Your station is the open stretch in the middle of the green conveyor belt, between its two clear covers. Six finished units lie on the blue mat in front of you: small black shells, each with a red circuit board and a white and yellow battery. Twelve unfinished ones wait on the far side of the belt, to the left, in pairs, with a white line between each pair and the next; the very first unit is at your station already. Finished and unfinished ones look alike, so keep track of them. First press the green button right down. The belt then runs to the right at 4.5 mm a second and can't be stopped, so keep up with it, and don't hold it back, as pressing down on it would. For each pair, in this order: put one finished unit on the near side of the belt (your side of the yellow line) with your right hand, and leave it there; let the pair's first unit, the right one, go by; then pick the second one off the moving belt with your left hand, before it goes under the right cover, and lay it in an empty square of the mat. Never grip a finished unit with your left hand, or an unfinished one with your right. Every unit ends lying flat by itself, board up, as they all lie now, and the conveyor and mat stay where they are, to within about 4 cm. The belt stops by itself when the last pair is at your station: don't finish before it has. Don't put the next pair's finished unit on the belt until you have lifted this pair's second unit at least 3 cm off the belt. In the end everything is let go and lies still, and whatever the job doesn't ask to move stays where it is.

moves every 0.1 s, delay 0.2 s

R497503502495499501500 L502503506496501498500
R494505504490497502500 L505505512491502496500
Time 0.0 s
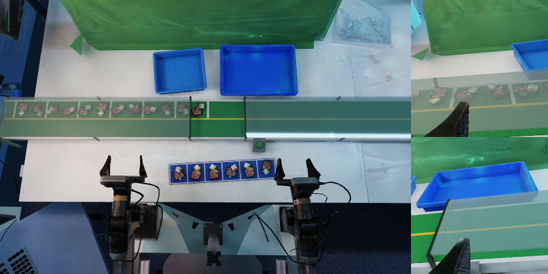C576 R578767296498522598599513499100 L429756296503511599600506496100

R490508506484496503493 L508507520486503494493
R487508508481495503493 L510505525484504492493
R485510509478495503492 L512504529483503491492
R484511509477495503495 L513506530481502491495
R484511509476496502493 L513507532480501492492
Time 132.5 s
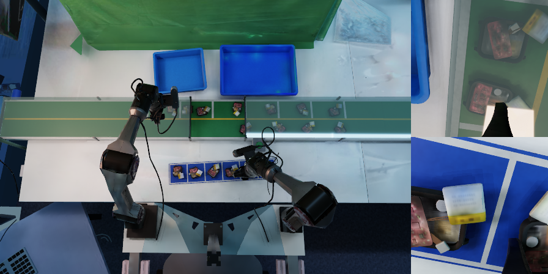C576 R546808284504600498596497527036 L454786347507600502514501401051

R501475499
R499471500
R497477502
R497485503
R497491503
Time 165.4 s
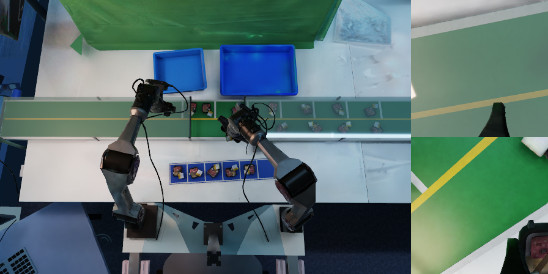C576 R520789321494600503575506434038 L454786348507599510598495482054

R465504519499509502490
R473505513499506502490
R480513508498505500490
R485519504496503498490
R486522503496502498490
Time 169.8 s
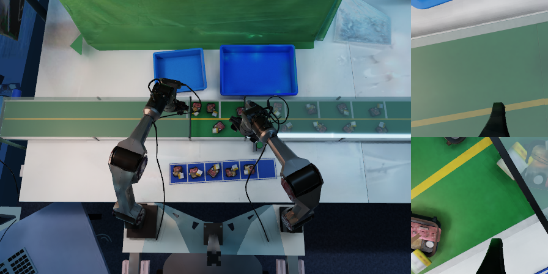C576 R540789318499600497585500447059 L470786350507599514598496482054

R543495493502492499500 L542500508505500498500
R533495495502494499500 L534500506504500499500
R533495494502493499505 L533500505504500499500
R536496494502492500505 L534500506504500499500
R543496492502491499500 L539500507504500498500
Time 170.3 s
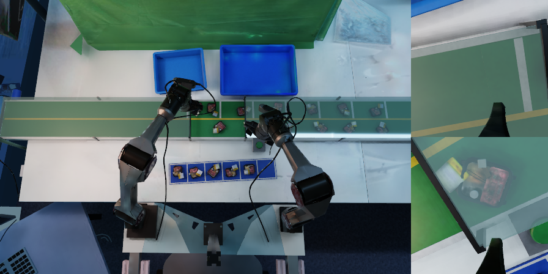C576 R552789314500600497589499455061 L482787352508598518598495482054

R533496495502493499500 L531500504503500499500
R534496494502493499500 L524501502502500499500
R537496493502493499500 L520500501
R544496491502491499500 L520500501502499499500
R533496494502493500500 L516500500
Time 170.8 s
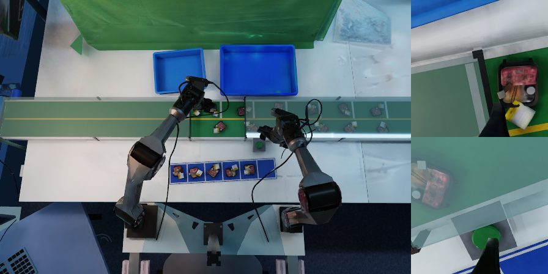C576 R568789310501600497593498464063 L493787355510597522598494481054

R533497494502493500500 L510500499
R536497493501492499500 L505500499
R543497491501491499500 L503499499
R533496493501493499500 L502499499
R534496492501493499505 L502499499
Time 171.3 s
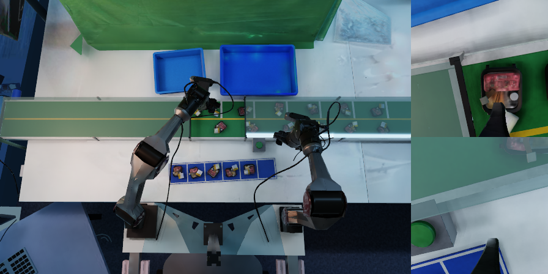C576 R583789307502600496597498475063 L497787355510597523598494482054

R537497491501492499505 L502499499
R543497489501491499500
R533497491501493499500
R532497492501493500500
R532497492500493500500
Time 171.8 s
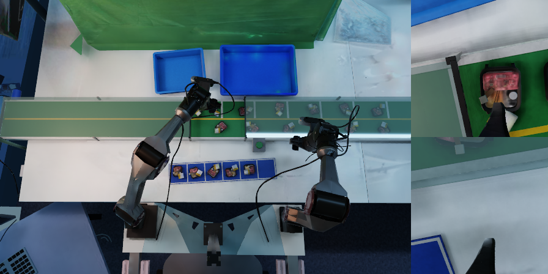C576 R598790303502600496599497486067 L497787354510597523598494482054

R532497492500493500500
R528497493500494500500
R522497496501496499500
R518497498500497500500
R516498498500497500500
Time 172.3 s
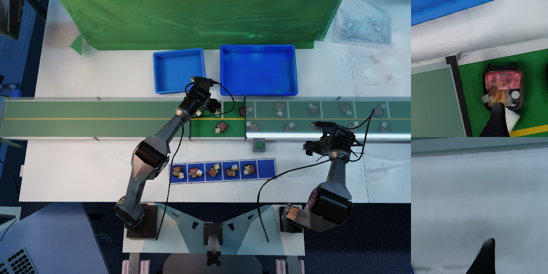C576 R609789299502600496600498494067 L497787354510597523598494482054

R515498499
R513498498
R512497499500499500500
R512497499500498500500
R512497499
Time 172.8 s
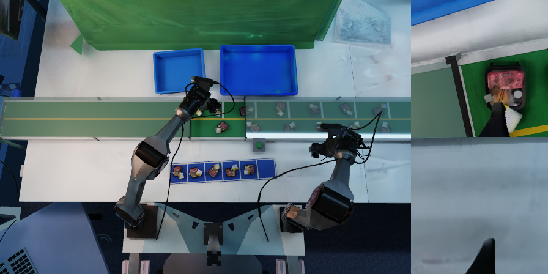C576 R613790298502600496600498497067 L497787354510597523598494482054

R510497499
R507497500
R504497500
R503497500
R503497500
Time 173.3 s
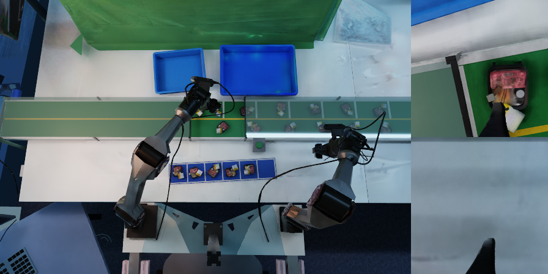C576 R616790298502600497600498500067 L497787354510597523598494482054

R503497500
R503498500
hold
hold
hold
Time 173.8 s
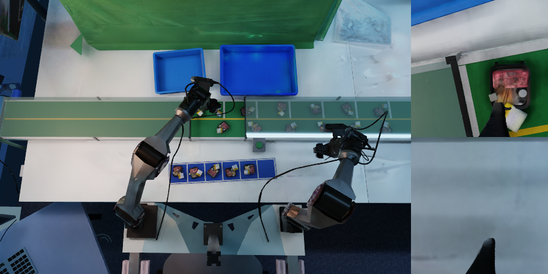C576 R617789298502600496600498499067 L497787354510597523598494482054

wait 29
L500511507499498501500
L501522513499496502500
L500527513498496502500
L498527509498497502500
L499519505
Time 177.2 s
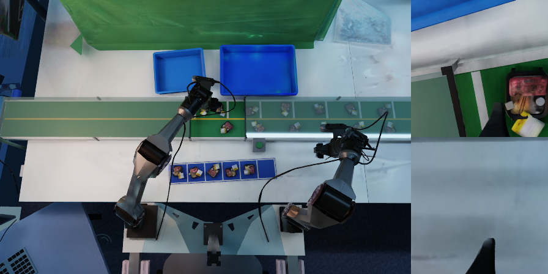C576 R617789298502600496600498499067 L498794357508597522599495484054

L500512505
L501506506
L501504506
L501502505
L501501504
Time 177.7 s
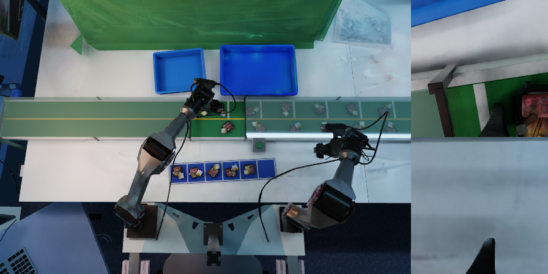C576 R617789298502600496600498499067 L498798357506598520599497485054

L501501504
L501501504
L501501504500499500460
L501501503500499500460
L501500502500500500469
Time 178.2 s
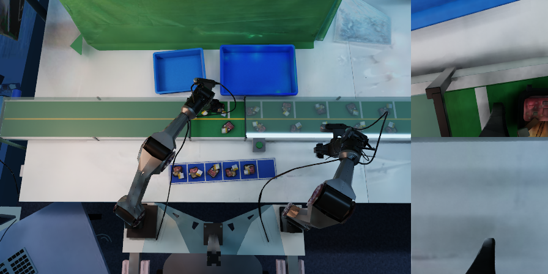C576 R617789298502600496600498499067 L499798358507597521599496485038

L500501500500500500474
L499501500499500501474
L499501499499500501474
L499489500501500499490
L499476499504500498490
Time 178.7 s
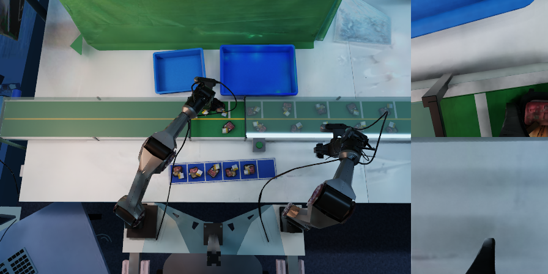C576 R617789298502600496600498499067 L500798359507597521599496486036

L500467499505500497490
L500461500506500496490
L501471500504500497490
L500483499
L499492498
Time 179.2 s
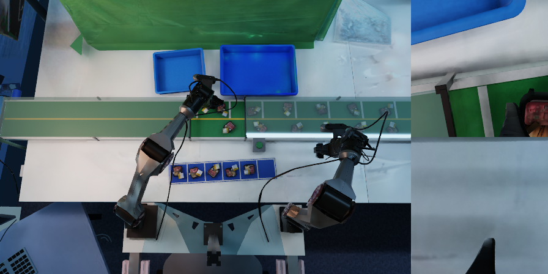C576 R617789298502600496600498499067 L500789359510596526599493485036

L500493499
L500493499
L500493499
L500493499
L500495499
L500498499
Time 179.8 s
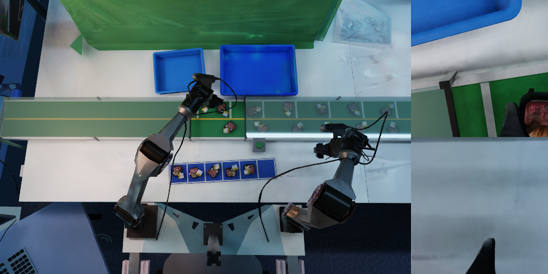C576 R617789298502600496600498499067 L500787359511596527599493485036

hold
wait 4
L511501490500502500490
L521500480500503500490
L530500471501505499490
L535500469501505499490
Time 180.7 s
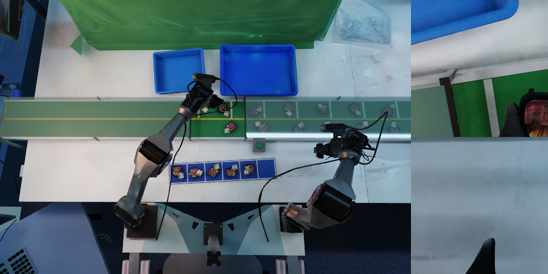C576 R617789298502600496600498499067 L503787355511596525598493483036

L535500470502505498490
L523500482502503499490
L522500482502503499490
L525500479502503499490
L530500474502504498490
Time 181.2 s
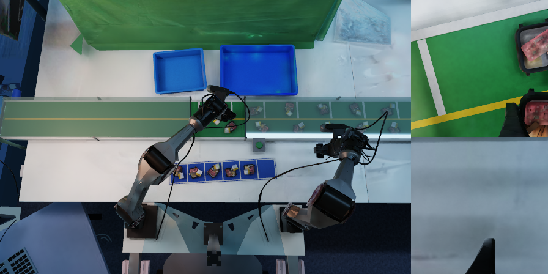C576 R617789298502600496600498499067 L513787344513596525597492477036

L525500480502503498490
L525500480502503498490
L526500478502503499490
L530500474502504499490
L524500480502503499490
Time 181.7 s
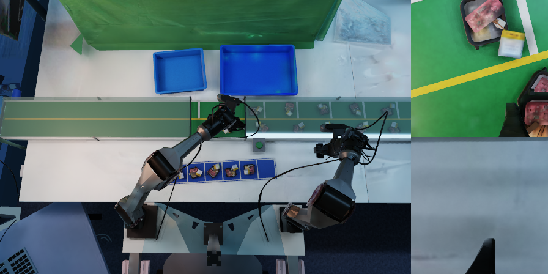C576 R617789298502600496600498499067 L523787334516596525596492472036

L525500480502503498490
L527501479502503498490
L532501475502504498490
L527501481501504498490
L527503480501504499490
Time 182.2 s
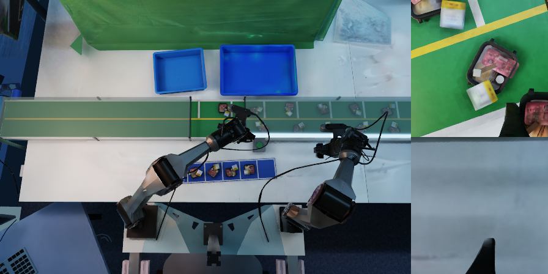C576 R617789298502600496600498499067 L533786324519595525594490466036

L527505478501503500490
L530506473500504500490
L523506478
L523508478500503500490
L525510477500503500490
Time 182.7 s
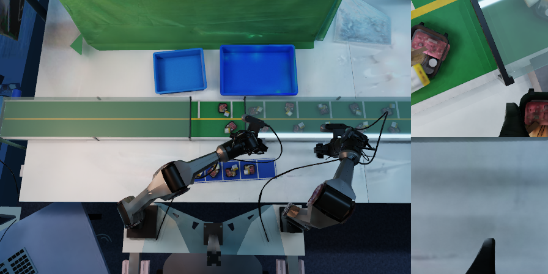C576 R617789298502600496600498499067 L544785313522594524591489460036

L531512473501504499490
L523511479501503500490
L523514479501503500490
L524516478501503499490
L527518476501503499490
